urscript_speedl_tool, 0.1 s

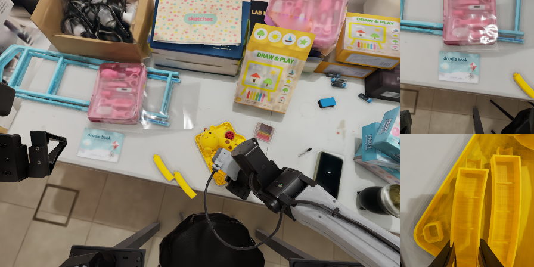R 91 631 60, -36 92 18, 51 3 86, 20. L -291 347 89, 1 88 48, 100 2 -5, 98. Camera 659, 1 96 28, 100 -1 0

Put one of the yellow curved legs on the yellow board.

speedl(in_tool([-0.002, 0.002, 0.004, 0.00, 0.00, 0.00]), a=5) # right
rq_move(255) # right
speedl(in_tool([0.000, 0.000, 0.000, 0.00, 0.00, 0.00]), a=5) # left
rq_move(0) # left
